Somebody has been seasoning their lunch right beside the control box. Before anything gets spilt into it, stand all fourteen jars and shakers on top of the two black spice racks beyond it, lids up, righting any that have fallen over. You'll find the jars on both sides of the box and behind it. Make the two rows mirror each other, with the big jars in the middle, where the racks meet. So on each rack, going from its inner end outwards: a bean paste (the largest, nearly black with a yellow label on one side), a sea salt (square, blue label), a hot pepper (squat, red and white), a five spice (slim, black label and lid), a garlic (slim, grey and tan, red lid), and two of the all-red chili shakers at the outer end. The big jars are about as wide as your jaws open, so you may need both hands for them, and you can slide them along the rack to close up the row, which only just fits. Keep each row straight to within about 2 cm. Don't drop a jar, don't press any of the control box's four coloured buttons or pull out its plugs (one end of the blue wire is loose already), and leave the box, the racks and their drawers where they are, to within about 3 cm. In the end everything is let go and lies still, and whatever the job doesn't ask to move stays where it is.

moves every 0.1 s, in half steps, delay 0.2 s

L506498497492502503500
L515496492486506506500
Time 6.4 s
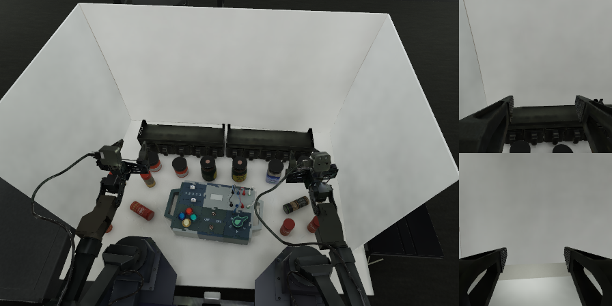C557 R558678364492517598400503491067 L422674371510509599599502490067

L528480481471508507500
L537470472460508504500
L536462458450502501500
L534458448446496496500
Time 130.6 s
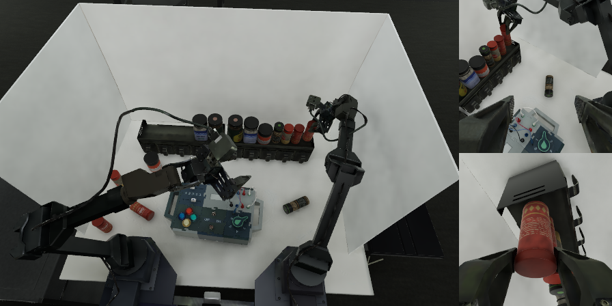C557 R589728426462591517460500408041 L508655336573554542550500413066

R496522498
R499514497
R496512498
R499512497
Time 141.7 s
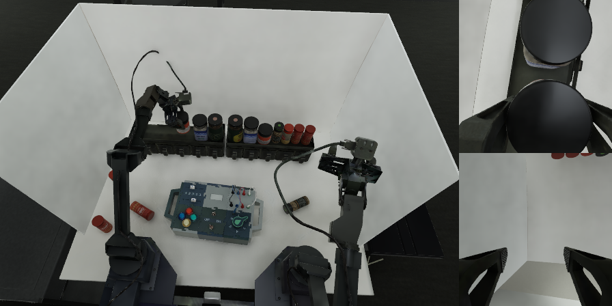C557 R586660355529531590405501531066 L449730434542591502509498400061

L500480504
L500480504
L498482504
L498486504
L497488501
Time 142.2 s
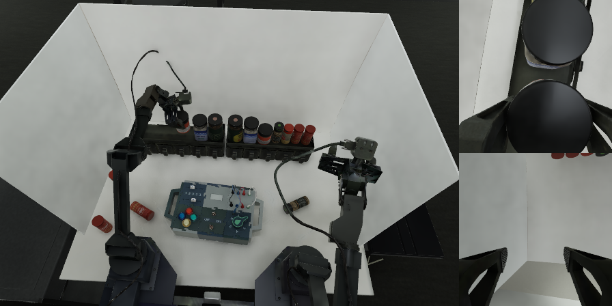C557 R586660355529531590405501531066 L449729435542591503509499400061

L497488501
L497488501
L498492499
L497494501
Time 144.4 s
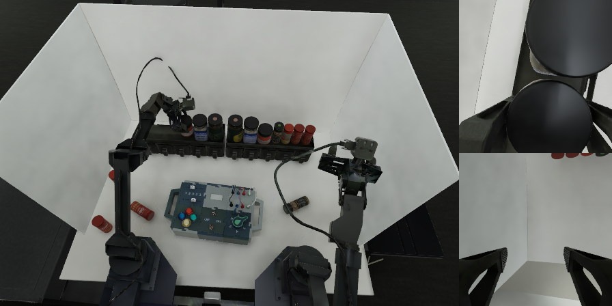C557 R586660355529531590405501531066 L452738437543590507511503401061

L506534489493502501490
L505528491495502502514
L505516496497502501506
L504508497500502500505
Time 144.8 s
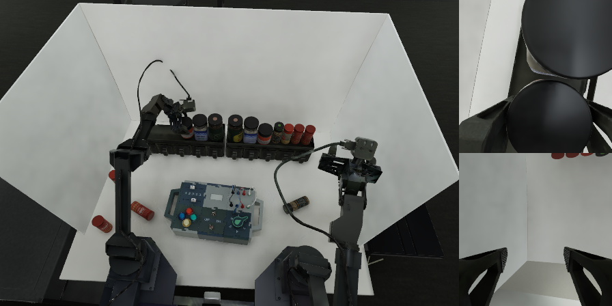C557 R586660355529531590405501531066 L452741436542590505511501401061

L501508498
L497504501
hold
L492500498
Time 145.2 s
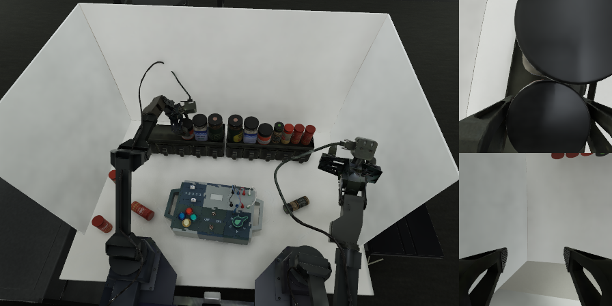C557 R586660355529531590405501531066 L452743435542590505510500401065

L481498497
L472496497
L465490497
L454476498
L447464497
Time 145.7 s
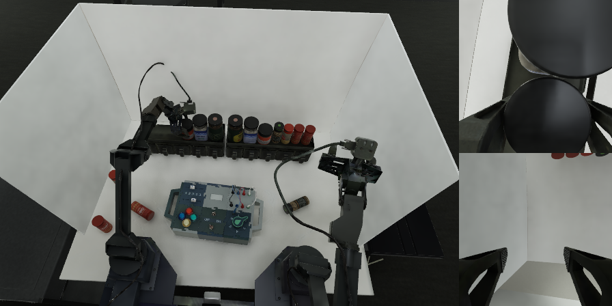C557 R586660355529531590405501531066 L451744435542591504509500400066

L442448499
L439438500504496502500
L453422495503486511500
L469410490502476522500
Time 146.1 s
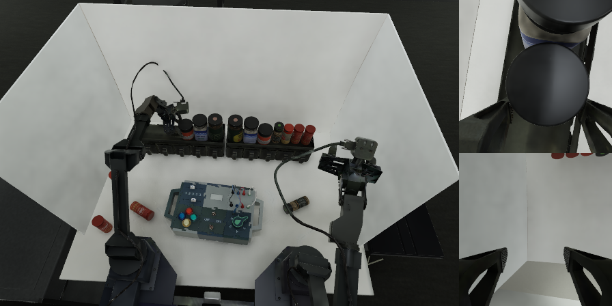C557 R586660356529531590405501531066 L443742433542591502510498400066

L514400482507472529500
L553404472512474533500
L605412460521486534500
L634422456530496534500
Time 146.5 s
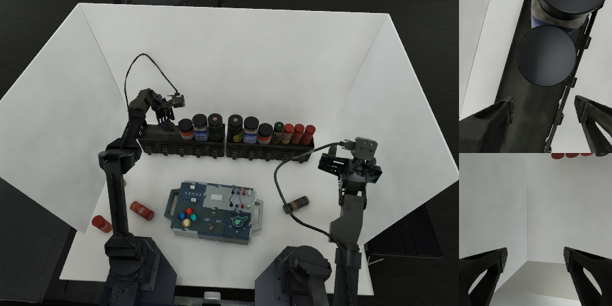C557 R586660356529531590405501531066 L439730431529595508525500403066

L646438450533504527500
L645452448534508520500
L640470445533506511500
L636484443531504505500
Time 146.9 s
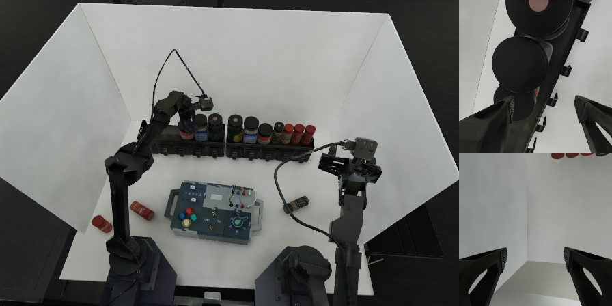C557 R586660356529531590405501531066 L464720423511597522525519405066

L639498438525500495500
L639506433520496488500
L636514431515492481500
L633520428510488476500
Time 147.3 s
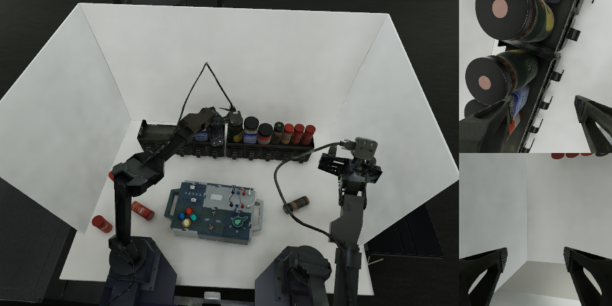C557 R586660356529531590405501531066 L489720411510593536525533409066

L630530421504482471500
L627540418500480466500
L622552411496480469500
L617558408497482471500
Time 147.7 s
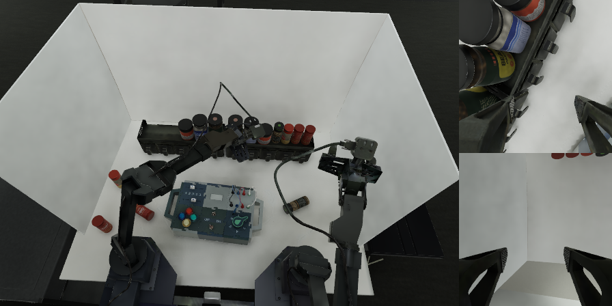C557 R586660356529531590405501531066 L513724397521589541539531413066

L609562397507506483500
L601564390518526496500
L591568383523542503500
L587570378526550507500
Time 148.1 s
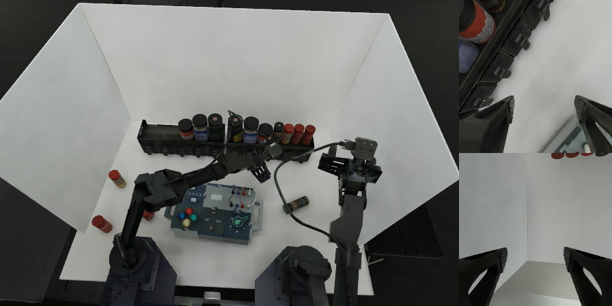C557 R586660356529531590405501531066 L533734379532585543548524416066

L576578382514536496500
L571584383499520484500
L558580408484500475500
L546574429473486474500
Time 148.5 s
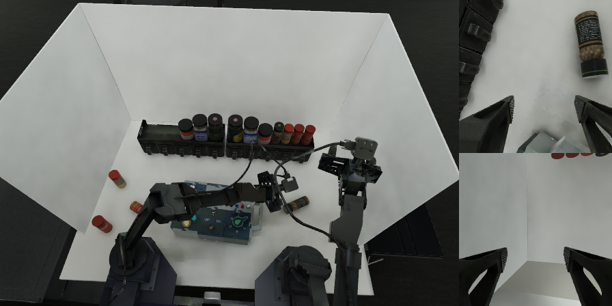C557 R586660356529531590405501531066 L548746357543580542529532410066

L533556463476484481500
L526544480484490487500
L521520495493496492500
L515502501
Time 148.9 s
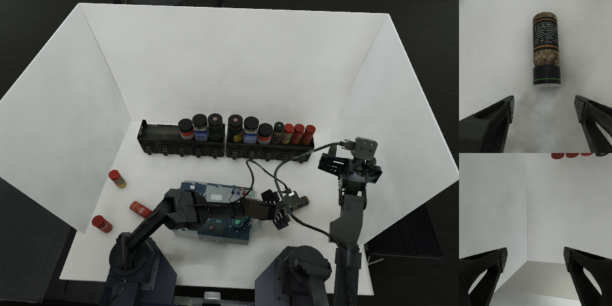C557 R586660356529531590405501531066 L555759345550579535539515409066

L510498503
L510494503
L509494505
L507494504
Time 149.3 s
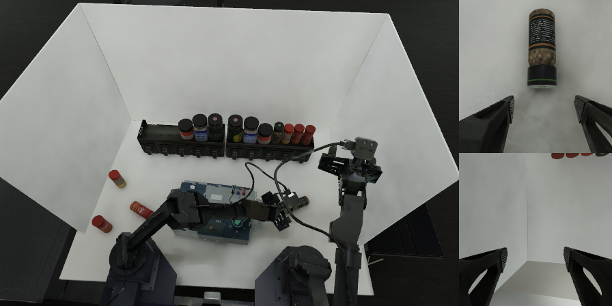C557 R586660356529531590405501531066 L556761345551579534541512409066

L505496503
L504496502
hold
hold
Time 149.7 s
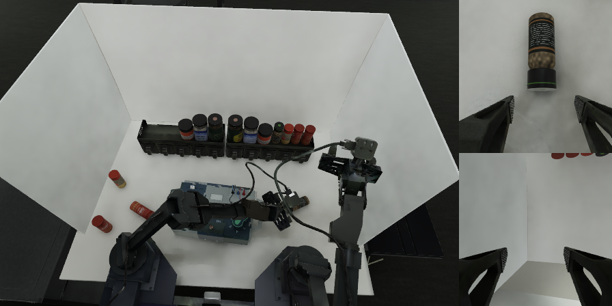C557 R586660356529531590405501531066 L557760345552579534540512409066

hold
hold
L511514508
L524528515
L532544521
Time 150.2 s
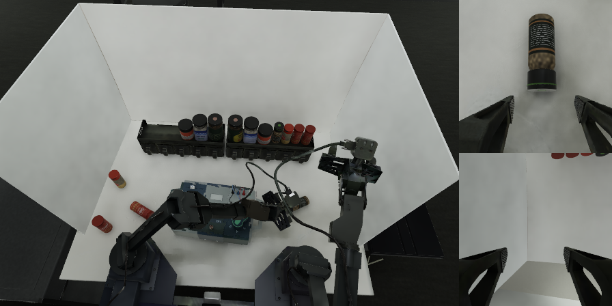C557 R586660356529531590405501531066 L557760345552578534540512409066

L535550528
L529546527
L524536524
L511520517
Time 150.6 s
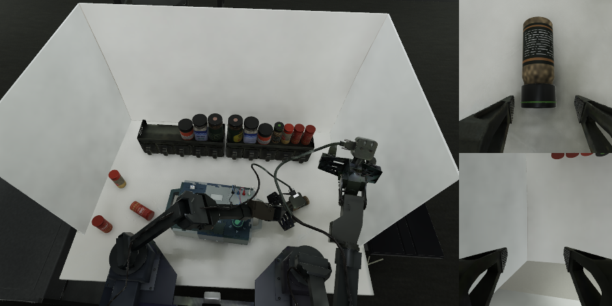C557 R586660356529531590405501531066 L563768347552578533540512409066

L503510511
L499502506
L499498506
L497500505500500500460
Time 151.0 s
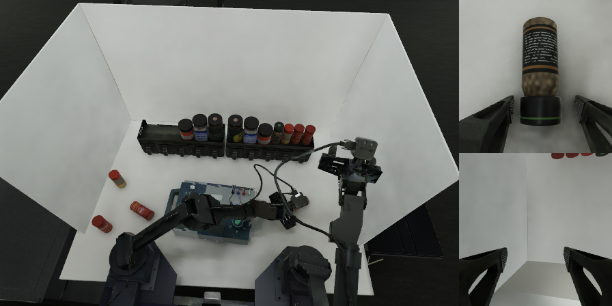C557 R586660356529531590405501531066 L565772349552578534540512409066

L497498505500500500460
L496498507500500500460
L499500502500500500461
L498500504500498500461
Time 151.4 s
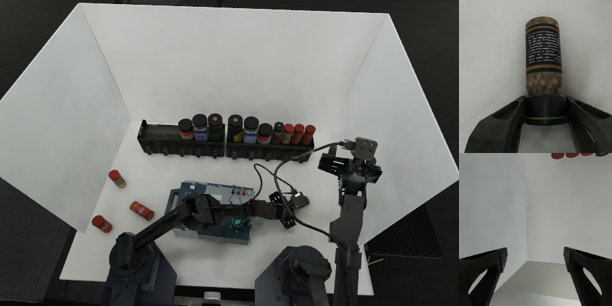C557 R586660356529531590405501531066 L565772350552578534540512409040

L498500504500498500461
L497480501
L497458501
L492426511500496500490
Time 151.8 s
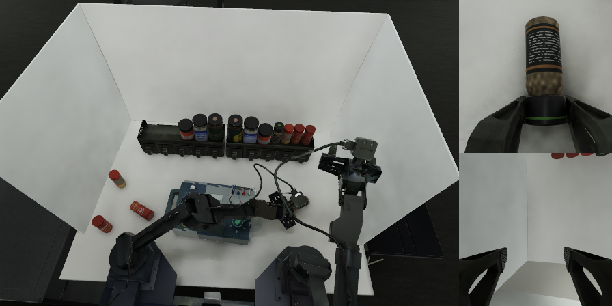C557 R586660356529531590405501531066 L565772350552578534540512409040

L486396522498492499490
L468372551499480497490
L448364577497470496490
L430370599499466497490
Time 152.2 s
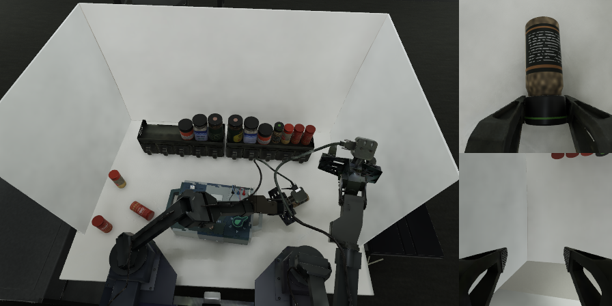C557 R586660355529531590405501531066 L563763352549580535543512411040

L421374607499466497490
L417380610502468496490
L414382606505470496490
L413386601507474495490
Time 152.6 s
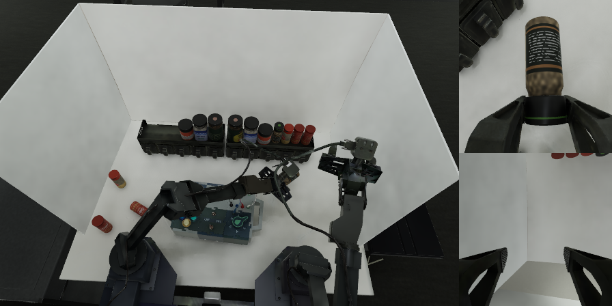C557 R586660355529531590405501531066 L551743369541580543560511421040

L410388602511476497490
L408390601509476496490
L404394601508474493490
L399396601500464482490
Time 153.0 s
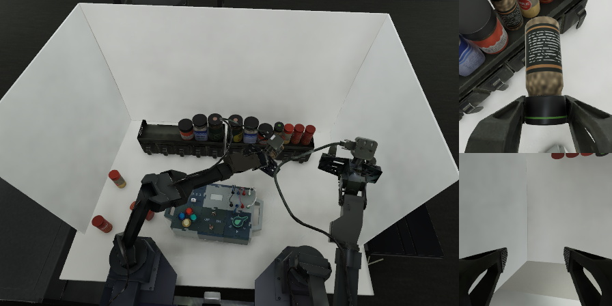C557 R586660355529531590405501531066 L536727388534579552573513432040

L394398602492456473490
L389414595478444464490
L386428591471438457490
L381436584468436454490
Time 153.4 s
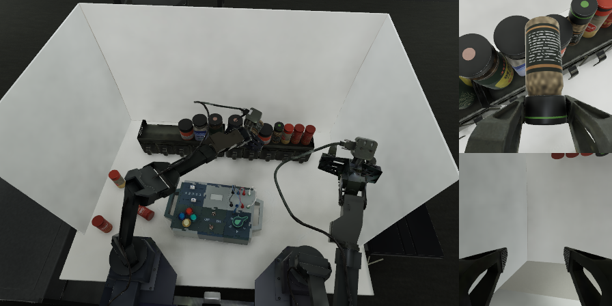C557 R586660355529531590405501531066 L517715406527579555587504451040

L377444578463436454490
L375452570462438453490
L374462562457442453490
L379476554454446451490
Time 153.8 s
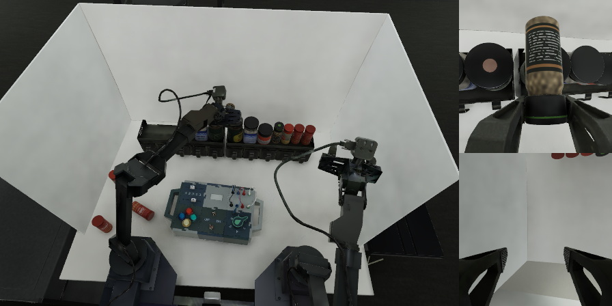C557 R586660355529531590405501531066 L495708421527584547596474492040

L382490548452448450490
L395498535451452451490
L406498527453454452490
L404502524457460457490
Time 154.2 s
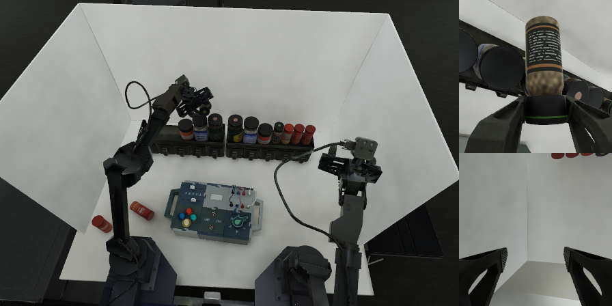C557 R586660355529531590405501531066 L472705431537587534580452536040

L391506526461464459490
L390512523461464462490
L394516521461462463490
L422520511455460461490
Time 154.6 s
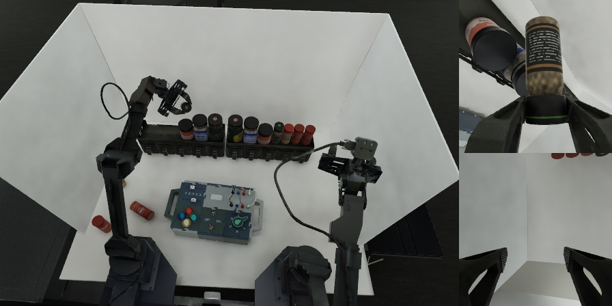C557 R586660355529531590405501531066 L453706436551583522553449568040

L450520501450458458490
L472518494448460457490
L479516493447460459490
L482518495453466464490
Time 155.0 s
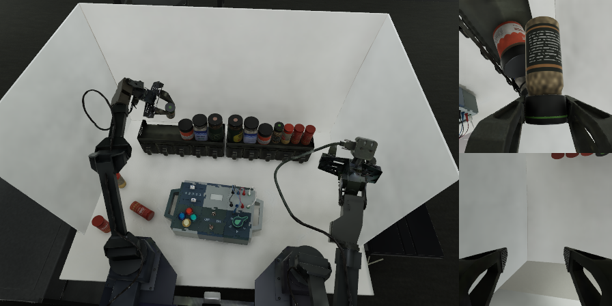C557 R586660355529531590405501531066 L438711437564575515520465591040

L482520495458470469490
L490520497469480477490
L496522495475486482490
L505514496485494490490
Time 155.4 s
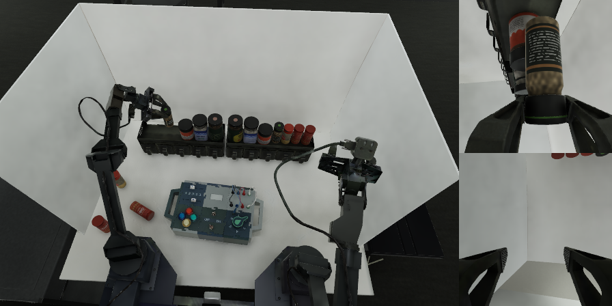C557 R586660355529531590405501531066 L434714437575565511494490599040

L506508494492498494490
L507502495496500495490
L506502497
L506500497
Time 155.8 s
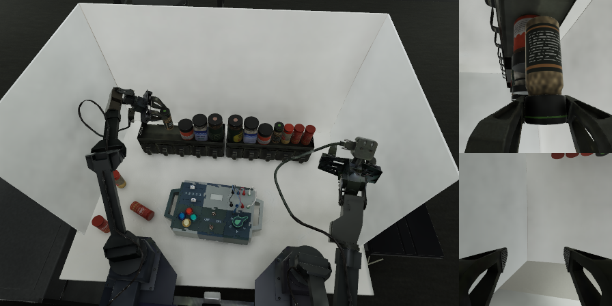C557 R586660355529531590405501531066 L433717437577563509490498599040

L506500497
L504500497
L504500497
hold
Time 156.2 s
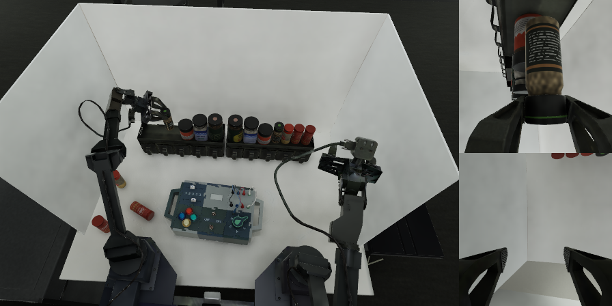C557 R586660355529531590405501531066 L433717436578562509490499599040

hold
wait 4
L513518500
L521536502
L521556502
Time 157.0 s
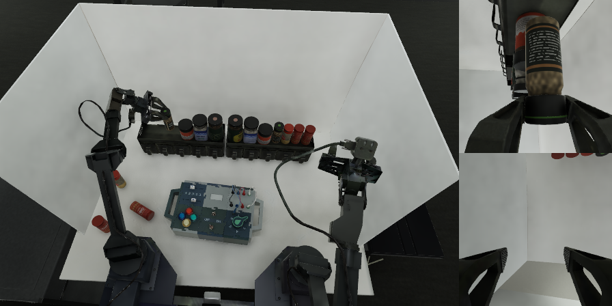C557 R586660355529531590405501531066 L433717436578562509489500599040

L521564502
L521552500
L519540499
L514522499
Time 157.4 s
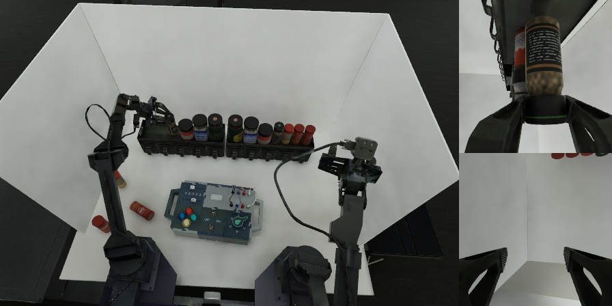C557 R586660355529531590405501531066 L436726436578562508489500599040

L512510499
L506502501
L506500501
hold
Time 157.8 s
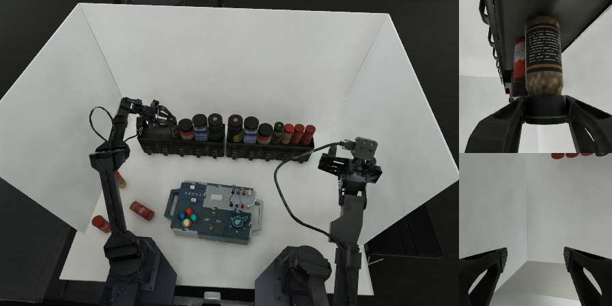C557 R586660355529531590405501531066 L437730436578562509488500599040

L504498500
L504500500502502501514
L502498501502502501513
L502500501500502500512
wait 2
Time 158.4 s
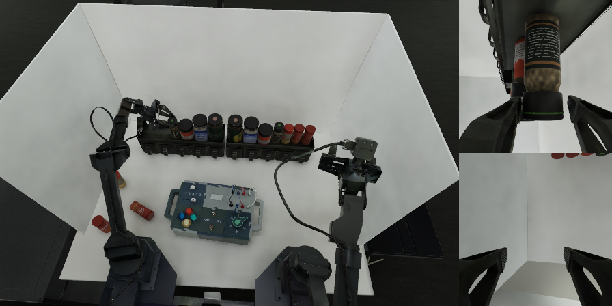C557 R586660355529531590405501531066 L438730436578562508489500599050

hold
hold
L494480499
L488464498
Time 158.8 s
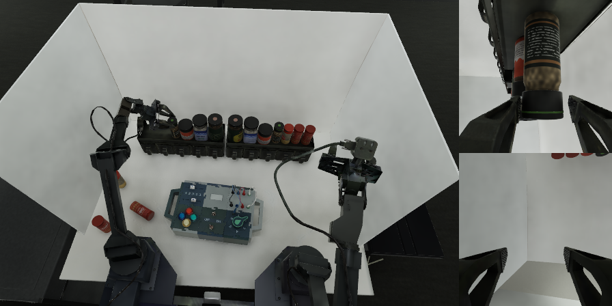C557 R586660355529531590405501531066 L438730436579561508490500599051

L474436493499498502500
L461416493500496504500
L437426474491490522500
L420446455480486537500
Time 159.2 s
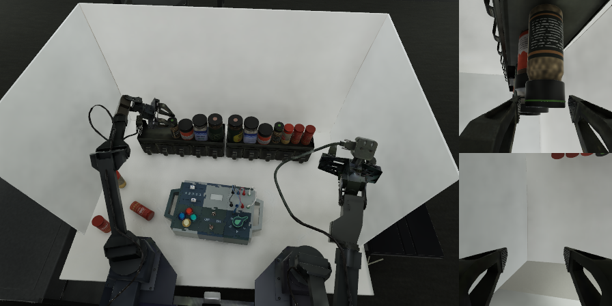C557 R586660355529531590405501531066 L437726435579562506491502600051

L407482428469480554509
L396514409459474564509
L387532397459468573512
L385540392459468578507
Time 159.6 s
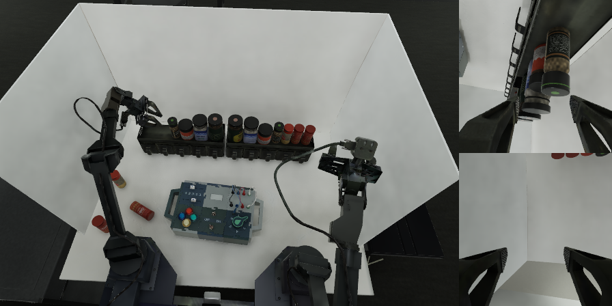C557 R586660355529531590405501531066 L425720427561579502480513597057

L380546385466468582500
L379550377470472583500
L379554377474478584500
L381556378477484583500
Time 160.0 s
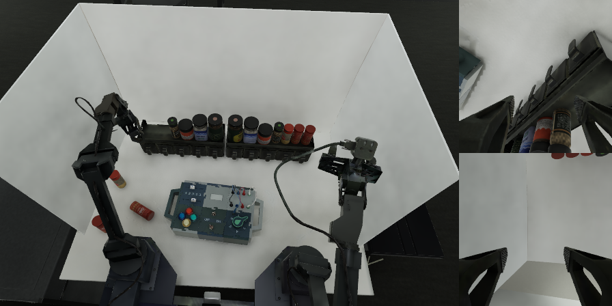C557 R586660355529531590405501531066 L405728409521597488453520586065

L395558395482494568500
L409556411487500554500
L435546439493504535500
L455538456493504521500
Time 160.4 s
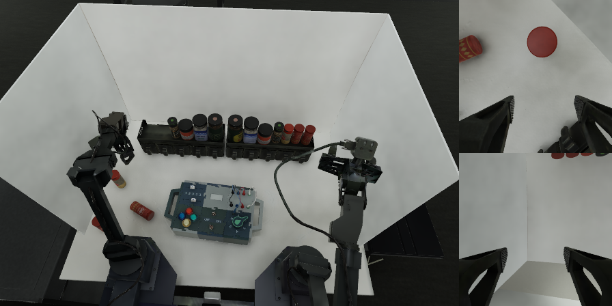C557 R586660355529531590405501531066 L386738390479595477439506579065

L474520473496502512500
L481510481497500505500
L487504486
L489502487
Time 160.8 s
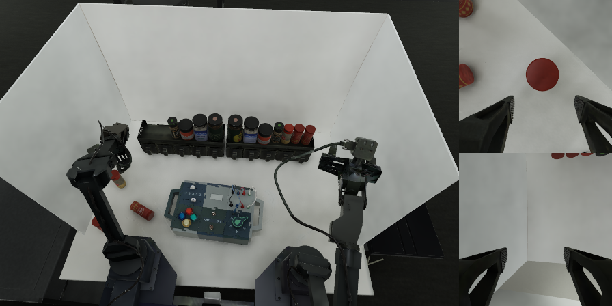C557 R586660355529531590405501531066 L380744385467591476441500580065

L491502486
L490502488
L491500491
L495498493
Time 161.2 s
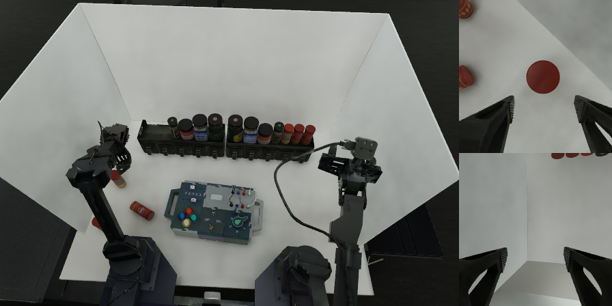C557 R586660355529531590405501531066 L380744384467591475441500580065

L497498496
hold
hold
hold
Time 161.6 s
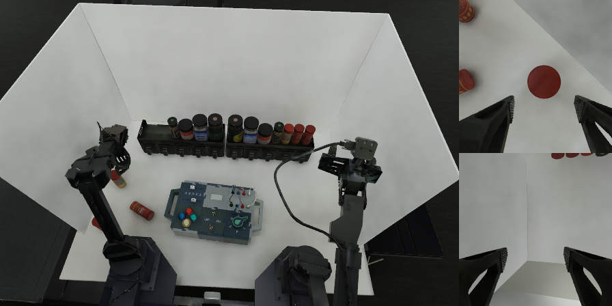C557 R586660355529531590405501531066 L379744383467591475440500580065

L494516494
L487530491
L477548488
L474560484
L479560484
L484552487
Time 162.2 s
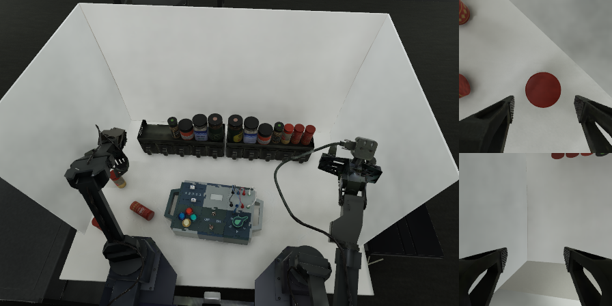C557 R586660355529531590405501531066 L376748382466591476441499581065

L496536491
L498522495
L502516496
L504514497
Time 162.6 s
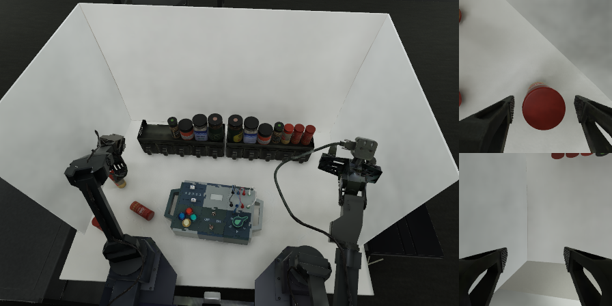C557 R586660355529531590405501531066 L374754380466591476441499580065

L502514496496498500460
L504514497496498500460
L501508498497498501460
L502504501500500500460
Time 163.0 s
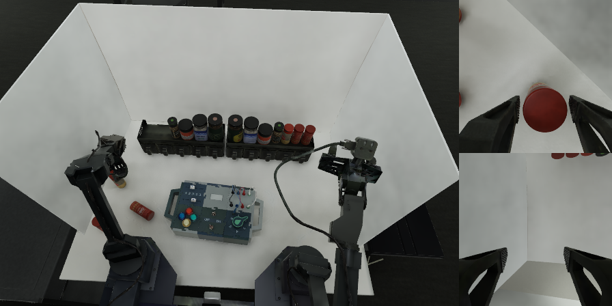C557 R586660355529531590405501531066 L374755380466591475440500580047

L502504501500500500460
L502504501500500500460
L502480501
L502458501
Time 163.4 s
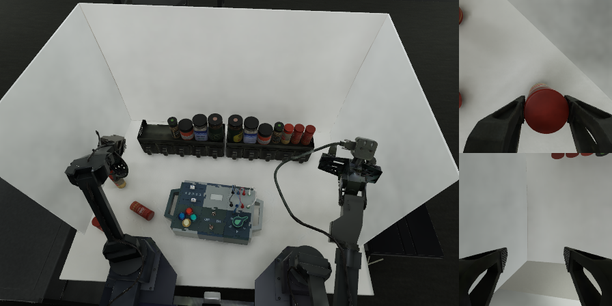C557 R586660355529531590405501531066 L374755380466591474440500580041

L513424523502516501490
L519392549507534504490
L530386572508560502490
L535394584507580499490
